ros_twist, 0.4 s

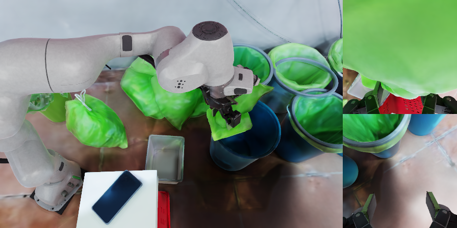R 346 -532 381, 46 0 -89, -2 -100 0, 88. L 346 -84 416, 3 -28 -96, -51 -83 22, 65. Camera -33 -78 1065, 44 21 -87, 42 -91 0

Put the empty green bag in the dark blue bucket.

right_twist: {linear: {x: 0.000, y: 0.000, z: 0.000}, angular: {x: 0.00, y: 0.00, z: 0.00}}
right_gripper: {position: 0.088}
left_twist: {linear: {x: 0.068, y: -0.090, z: 0.005}, angular: {x: -0.03, y: -0.04, z: 0.02}}
left_gripper: {position: 0.027}
